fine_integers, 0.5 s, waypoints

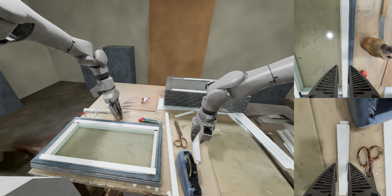R 220 -242 30, 17 -5 -98, 28 96 0, 35. L 323 206 123, -3 -21 -98, 99 -14 0, 32. Base. Camera -234 28 573, 86 1 -51, 1 -100 -1
21975,-24238,2960,4234,29357,-332,3480,32291,20572,12297,22588,19636,-2333,3175,0,0,0

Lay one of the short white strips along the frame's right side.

22016,-24201,2936,4127,29369,-332,2231,32285,20568,12299,22617,19618,-2332,3359,-2,13,-1
